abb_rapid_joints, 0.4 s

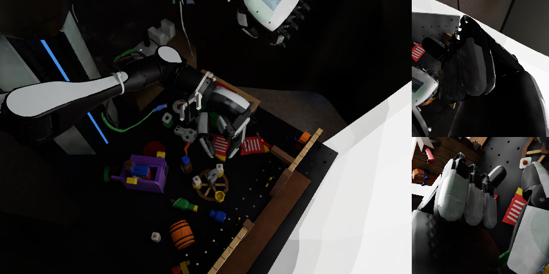R joints -22 -116 79 -92 -68 -33, 490 32 70, 32 -48 -81, -85 -52 -3, 23, tips 39 96 69, 40 48 74, 24 75 5, 40 72 -8, 55 71 -20. L joints -14 -44 42 55 64 30, 434 268 212, -1 -1 -100, 100 1 -1, 22, tips 19 -96 80, 18 -47 81, 14 -73 18, 31 -74 7, 48 -74 -3. Camera 628 -214 665, -28 38 -88, 80 59 0
T_ROB_R: MoveAbsJ [-22.1,-115.5,78.9,-92.0,-67.9,-32.5], vmax, fine, tool0;
T_ROB_R: g_MoveTo 22.9;
T_ROB_R: Set_thumb [38.9,95.7,69.0];
T_ROB_R: Set_index [39.5,47.9,74.0];
T_ROB_R: Set_middle [24.1,74.7,5.4];
T_ROB_R: Set_ring [39.9,72.1,-7.8];
T_ROB_R: Set_little [55.2,70.5,-19.6];
T_ROB_L: MoveAbsJ [-14.5,-43.9,42.0,55.0,63.8,29.6], vmax, fine, tool0;
T_ROB_L: g_MoveTo 21.9;
T_ROB_L: Set_thumb [18.8,-95.6,79.6];
T_ROB_L: Set_index [17.7,-47.3,81.4];
T_ROB_L: Set_middle [14.2,-73.2,17.7];
T_ROB_L: Set_ring [30.9,-73.5,7.4];
T_ROB_L: Set_little [47.8,-73.6,-2.8];

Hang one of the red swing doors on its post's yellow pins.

T_ROB_R: MoveAbsJ [-14.8,-115.6,82.4,-80.1,-52.0,-31.0], vmax, fine, tool0;
T_ROB_R: g_MoveTo 51.4;
T_ROB_R: Set_thumb [38.5,103.3,70.4];
T_ROB_R: Set_index [39.5,40.3,76.3];
T_ROB_L: g_MoveTo 27.4;
T_ROB_L: Set_thumb [18.9,-94.8,79.4];
T_ROB_L: Set_index [17.7,-48.0,81.1];
